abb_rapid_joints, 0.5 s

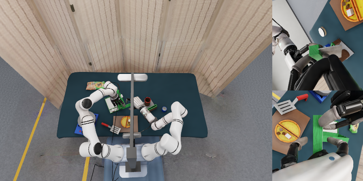R joints 64 -86 8 -114 -46 76 -27, 384 23 204, 11 63 -77, 84 36 41, 48, tips 13 89 129, 5 132 152, -8 78 94, -25 81 77, -43 76 77. L joints -93 -64 -24 -65 -123 66 109, 374 59 222, -30 -84 -44, 51 25 -82, 24, tips 19 95 117, 44 116 141, 34 76 79, 51 74 70, 61 80 51. Camera -149 -3 1396, 49 -3 -87, -5 -100 1
T_ROB_R: MoveAbsJ [63.9,-86.2,7.7,-113.6,-46.0,75.7,-27.3], vmax, fine, tool0;
T_ROB_R: g_MoveTo 48.5;
T_ROB_R: Set_thumb [13.4,88.7,129.2];
T_ROB_R: Set_index [4.6,131.6,152.2];
T_ROB_R: Set_middle [-8.0,77.5,94.0];
T_ROB_R: Set_ring [-24.7,81.4,77.4];
T_ROB_R: Set_little [-43.1,75.6,77.1];
T_ROB_L: MoveAbsJ [-93.5,-64.0,-23.7,-64.9,-123.2,65.8,108.8], vmax, fine, tool0;
T_ROB_L: g_MoveTo 24.1;
T_ROB_L: Set_thumb [18.9,94.8,117.3];
T_ROB_L: Set_index [44.2,115.8,140.8];
T_ROB_L: Set_middle [34.3,75.7,78.8];
T_ROB_L: Set_ring [50.9,74.3,69.8];
T_ROB_L: Set_little [60.8,80.5,51.2];

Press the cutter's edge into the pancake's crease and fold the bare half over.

T_ROB_R: MoveAbsJ [64.0,-86.5,7.8,-113.5,-45.8,76.0,-27.5], vmax, fine, tool0;
T_ROB_R: g_MoveTo 0.0;
T_ROB_R: Set_thumb [14.1,95.2,117.7];
T_ROB_R: Set_index [4.5,117.0,149.1];
T_ROB_L: g_MoveTo 0.0;
T_ROB_L: Set_thumb [18.9,94.7,117.5];
